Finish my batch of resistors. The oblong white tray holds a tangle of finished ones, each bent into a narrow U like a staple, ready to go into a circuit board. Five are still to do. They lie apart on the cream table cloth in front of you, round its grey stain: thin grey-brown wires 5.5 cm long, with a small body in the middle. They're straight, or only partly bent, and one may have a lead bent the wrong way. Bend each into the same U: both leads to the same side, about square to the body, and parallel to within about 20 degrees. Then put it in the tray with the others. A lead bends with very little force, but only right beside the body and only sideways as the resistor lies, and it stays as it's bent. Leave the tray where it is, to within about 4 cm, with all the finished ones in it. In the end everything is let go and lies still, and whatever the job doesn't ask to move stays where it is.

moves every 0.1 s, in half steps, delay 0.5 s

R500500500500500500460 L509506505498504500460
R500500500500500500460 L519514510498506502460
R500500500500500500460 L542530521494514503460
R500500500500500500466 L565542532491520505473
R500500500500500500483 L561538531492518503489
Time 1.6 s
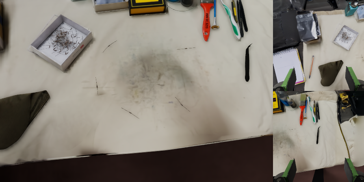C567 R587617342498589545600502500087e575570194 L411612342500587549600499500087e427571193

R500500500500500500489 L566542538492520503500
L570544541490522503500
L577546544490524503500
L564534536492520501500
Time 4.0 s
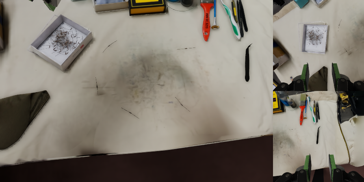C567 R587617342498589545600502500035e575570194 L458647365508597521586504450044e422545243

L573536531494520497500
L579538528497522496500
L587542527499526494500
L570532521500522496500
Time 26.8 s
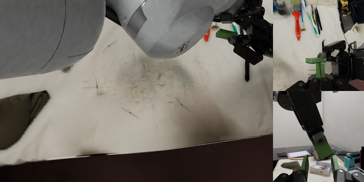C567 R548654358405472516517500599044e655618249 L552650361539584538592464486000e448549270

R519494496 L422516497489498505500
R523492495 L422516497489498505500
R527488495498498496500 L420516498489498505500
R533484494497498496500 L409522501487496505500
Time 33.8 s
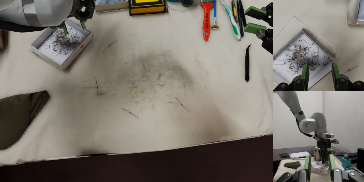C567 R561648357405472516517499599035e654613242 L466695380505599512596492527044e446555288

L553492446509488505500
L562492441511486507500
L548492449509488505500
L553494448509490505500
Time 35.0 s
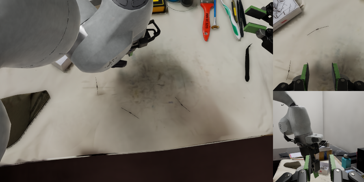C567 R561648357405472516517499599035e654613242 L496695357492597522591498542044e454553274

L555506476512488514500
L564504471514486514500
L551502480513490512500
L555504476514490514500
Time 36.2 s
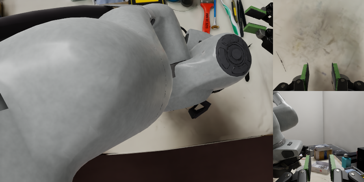C567 R561648357405473516517499599035e654613242 L525698337477593528583503556044e471559263

L517522496507492505500
L510520497505494505500
L508520497505494505500
L508516497506494503500
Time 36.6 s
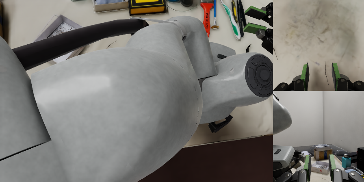C567 R561648357405473516517499599035e654613242 L530700334474592530581504558044e476563261

L506516497506494503500
L504516498504494502500
L502516498504494500500
L502512500504494500500
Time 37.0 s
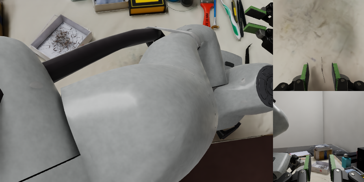C567 R561648357405473516517499599035e654613242 L533704333472591531581504559044e479566260

L502506502504496500500
L502502502
hold
hold
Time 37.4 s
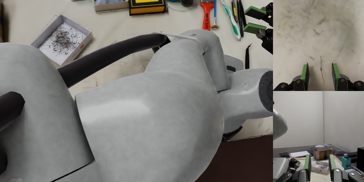C567 R561648357405473516517499599035e654613242 L533706333471590532580505560044e481567260

L504504502504496498473
L506508501504496500473
L506510501502496500473
L504512500502498500489
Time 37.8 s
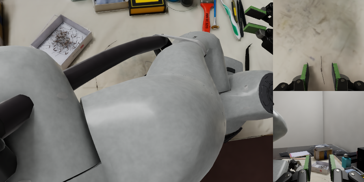C567 R561648357405473516517499599035e654613242 L533707333471590532580505560044e482568260

L502510502
L502510502
L502508502
L502508502
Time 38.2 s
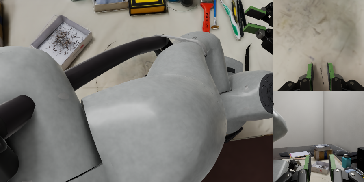C567 R561648357405473516517499599035e654613242 L534707333471590532579504561016e482569260

L502508502
L504508502
L504506502
L504504502
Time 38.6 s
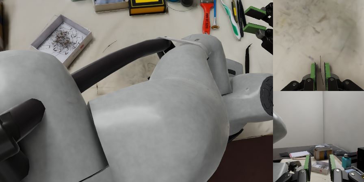C567 R561648357405473516517499599035e654613242 L534708333470590532579505561017e483570259

L502504502
L502504500
L502504500
L502504500
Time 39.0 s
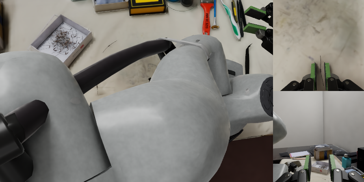C567 R561648357405473516517499599035e654613242 L534709333470590532579505561017e483570259

L500504502
L500504502
L498504500
L498504500
L498504500
L498504500500500500486
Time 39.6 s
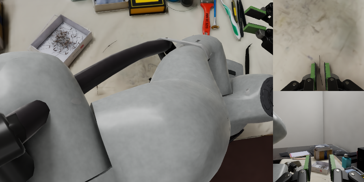C567 R561648357405473516517499599035e654613242 L534709333470590532579504562017e484570259

L498504500500500500486
L498504500500500500486
L500506500
L500506502
L500506502
L500506502
L500506502500500500490
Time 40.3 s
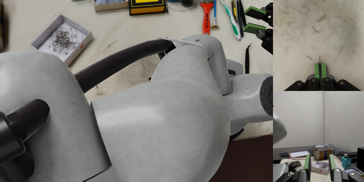C567 R561648357405473516517499599035e654613242 L534709333470590532578504562003e484570260

L500506502
L500506502
L500492500
L500484502
L503464506500506496500
L507442511503510494499
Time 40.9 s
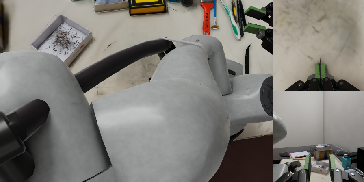C567 R561648357405473516517499599035e654613242 L534709333470590532578504562001e484570260

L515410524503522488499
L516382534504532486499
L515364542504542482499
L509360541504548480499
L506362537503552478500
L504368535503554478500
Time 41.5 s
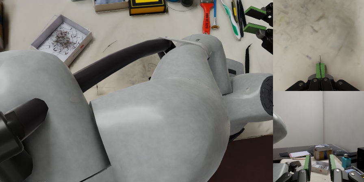C567 R561648357405473516517499599035e654613242 L536707334473590534580501560000e482568260

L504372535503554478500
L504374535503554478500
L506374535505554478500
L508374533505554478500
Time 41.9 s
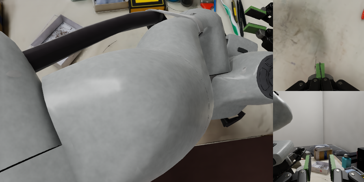C567 R561648357405473516517499599035e654613242 L543690343490591541590490543000e473561262

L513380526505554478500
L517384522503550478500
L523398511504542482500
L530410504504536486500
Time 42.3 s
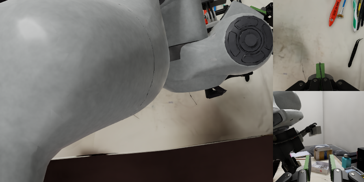C567 R561648357405473516517499599035e654613242 L547673352512589544596478518000e462554266

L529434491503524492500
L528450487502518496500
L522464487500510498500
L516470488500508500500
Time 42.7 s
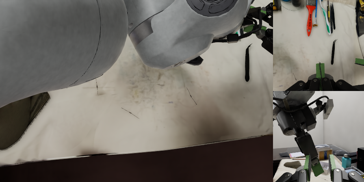C567 R561648357405473516517499599035e654613242 L552658359533585540594466495000e454551269

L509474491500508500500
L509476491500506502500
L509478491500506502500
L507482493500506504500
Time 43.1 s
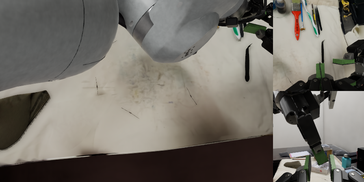C567 R561648357405473516517499599035e654613242 L556651359539583539592463487000e451550269

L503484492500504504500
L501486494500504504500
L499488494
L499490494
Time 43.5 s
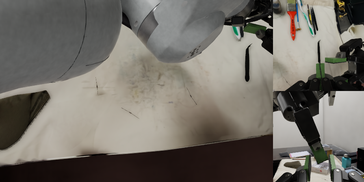C567 R561648357405473516517499599035e654613242 L559649359541583539591462486000e451550269

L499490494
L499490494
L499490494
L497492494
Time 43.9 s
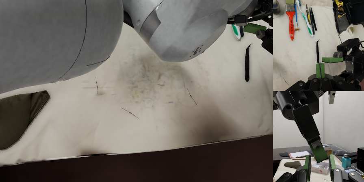C567 R561648357405473516517499599035e654613242 L559649359541583538591462486000e451550269

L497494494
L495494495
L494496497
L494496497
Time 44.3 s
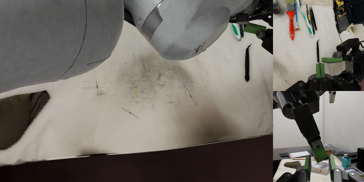C567 R561648357405473516517499599035e654613242 L560648359540583538592463485000e451550269

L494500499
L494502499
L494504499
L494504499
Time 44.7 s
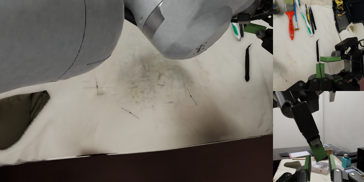C567 R561648357405473516517499599035e654613242 L560647358540584537592463484000e451550269

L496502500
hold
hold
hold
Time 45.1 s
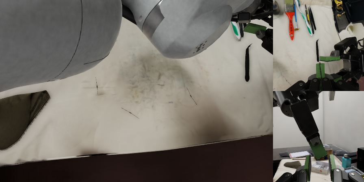C567 R561648357405473516517499599035e654613242 L560647358540584537592463484000e451550269

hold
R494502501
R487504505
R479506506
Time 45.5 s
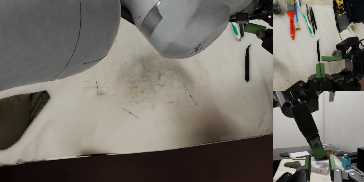C567 R561648357405473516517499599035e654613242 L559647358540584537592463484000e451550269

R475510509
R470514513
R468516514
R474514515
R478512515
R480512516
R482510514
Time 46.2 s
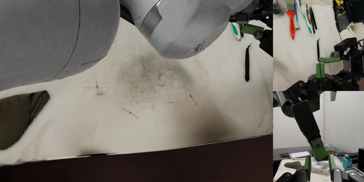C567 R558648356405473515516499599035e654613243 L559647358540584537592463484000e450550269

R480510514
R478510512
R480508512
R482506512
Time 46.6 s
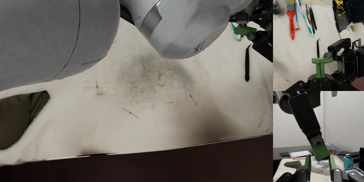C567 R556650356405473515516499599035e654613245 L559647358540584538592463484000e450550269

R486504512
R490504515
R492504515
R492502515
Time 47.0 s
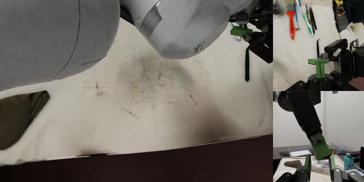C567 R554651356405474515516499599035e654613246 L559647358540584538592463484000e450550269

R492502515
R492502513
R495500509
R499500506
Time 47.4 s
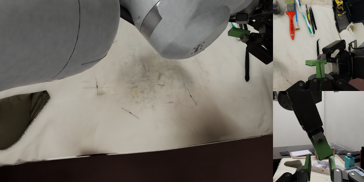C567 R553651356405474515516499599035e654613246 L559647358540584538592463484000e450550269

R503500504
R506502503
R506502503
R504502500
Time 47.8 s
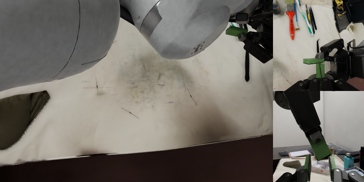C567 R552651357405473516517500599035e655615247 L559647358540584538592463484000e450550269

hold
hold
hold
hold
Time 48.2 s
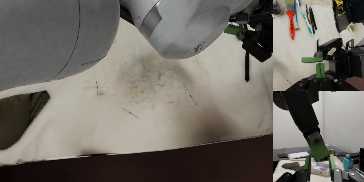C567 R552651358405472516517500599035e655616247 L559647358540584538592463484000e450550269

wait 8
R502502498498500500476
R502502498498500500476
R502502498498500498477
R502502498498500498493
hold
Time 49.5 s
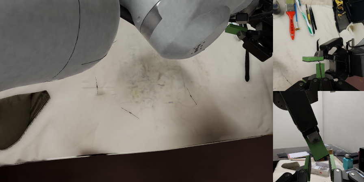C567 R552651358405472516517499599035e655616247 L559647358540584538592463484000e450550269

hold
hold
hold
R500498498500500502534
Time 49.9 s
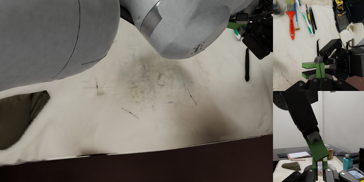C567 R552651358405472516517500599011e655616247 L559647358540584538592463484000e450550269

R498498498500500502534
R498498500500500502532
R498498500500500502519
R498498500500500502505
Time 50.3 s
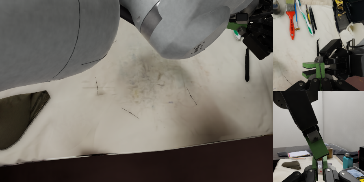C567 R553652358405473516517500599011e655615247 L559647358540584538592463484000e450550269

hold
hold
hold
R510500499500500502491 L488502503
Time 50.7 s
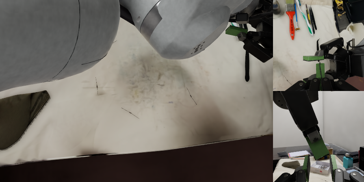C567 R553651358405473516517499599044e655615247 L559647358540584538592463484000e450550269

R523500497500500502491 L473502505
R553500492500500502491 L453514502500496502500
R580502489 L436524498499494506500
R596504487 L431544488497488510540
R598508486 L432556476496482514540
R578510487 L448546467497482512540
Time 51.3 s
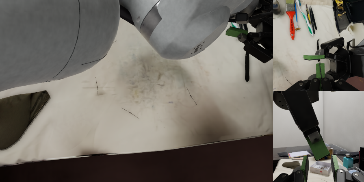C567 R553651357405473516517499599036e654615246 L558648358540584538592463485000e450550269

R556510491e495494477 L465554459496480514531
R537510494e497496488 L475562457494476517517
R529508495 L479574457495474522505
R520506498 L484582462495472524500
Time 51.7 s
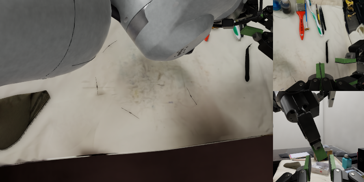C567 R564650356406470516517499599035e654615242 L550655359533585540594468490013e450550269

R516506500 L488588468497472524500
R512506499 L489588474499470526500
R510506499 L492586481501470526500
R508506499 L496584481501470526500
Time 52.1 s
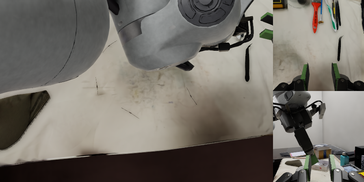C567 R571651355406471517517500598035e653614239 L545665353522588542597475501044e452550268

R508506499 L498582482501472526500
R508506499 L498584482501474522500
R506504499 L502580480500476520500
R502502498 L502574480498480516500
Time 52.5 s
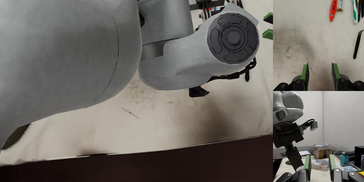C567 R572651355406471516517500598035e653614238 L542679345505591541598487517044e460553267

R500502500 L506556485497484512500
L505546489495486509500
L505536489495490507500
L505530491495490505500
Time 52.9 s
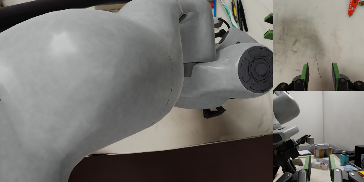C567 R573651355405472516517500599035e653614238 L540692342490590542596497529044e470559265

L505528489496492503500
L503526488496492503500
L503522488496492503500
L505522491494494503500
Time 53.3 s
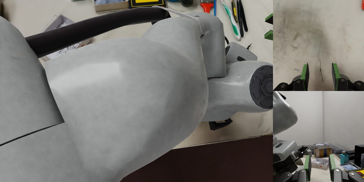C567 R573651355405472516517500599035e653614238 L540700341483589542594502534044e477564265

L507522491494494501500
L507522491494496501500
L507518493494496501500
L507512493494496501500
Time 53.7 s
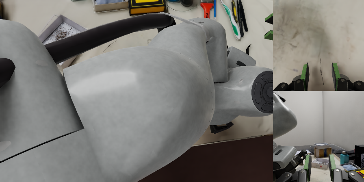C567 R573651355405472516517500599035e653614238 L540703341482589542594503535044e479567265

L507510493494496499500
L507508493494496499500
L507506493494496499500
L507506493494496499500
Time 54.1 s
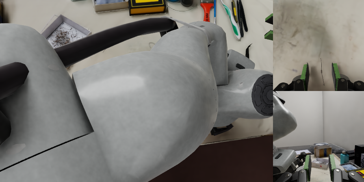C567 R573651355405472516517500599035e653614238 L540705340481589542593504535044e481568265

L505506495
L502504498
hold
hold
